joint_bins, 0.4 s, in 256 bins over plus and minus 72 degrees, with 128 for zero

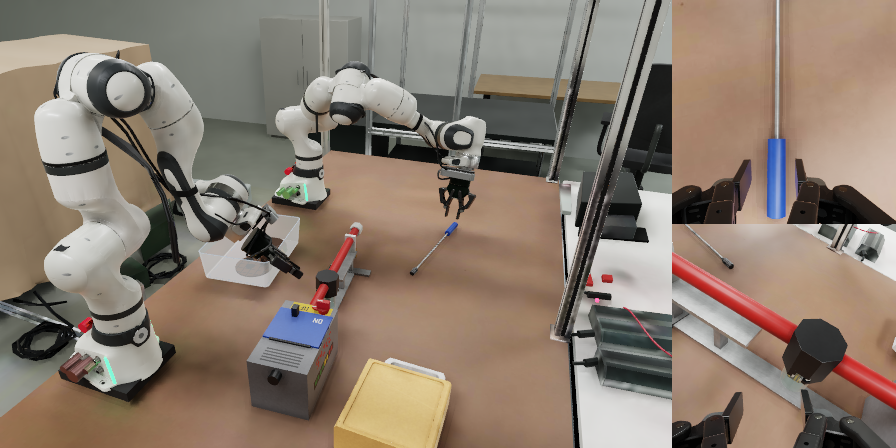R joints 7 -3 60 -156 -106 145 125, 262 -152 132, 72 25 -64, 53 -80 28, 56. L joints -51 54 61 -103 -69 107 142, 610 478 77, -7 -30 -95, -98 21 0, 42. Camera 767 -1175 890, -31 83 -47, 94 35 0

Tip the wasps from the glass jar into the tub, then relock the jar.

128 136 126 121 101 111 164 159 128 128 128 128 128 128 128 119
